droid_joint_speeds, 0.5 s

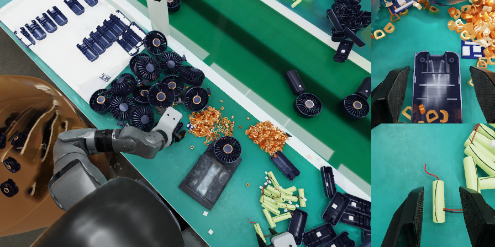R joints 12 -68 -2 -7 28 10 57, 202 -223 50, 30 59 -75, 89 -46 -1, 33. L joints -9 50 -28 -30 -81 27 63, 262 172 20, 67 12 -74, 18 -98 0, 59. Camera 117 -10 708, 23 23 -95, 70 -72 0

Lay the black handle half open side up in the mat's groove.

[0.00, 0.00, 0.00, 0.00, 0.00, 0.00, 0.00, 0.61, 0.01, 0.00, 0.00, 0.00, 0.00, 0.00, 0.00, 1.00]
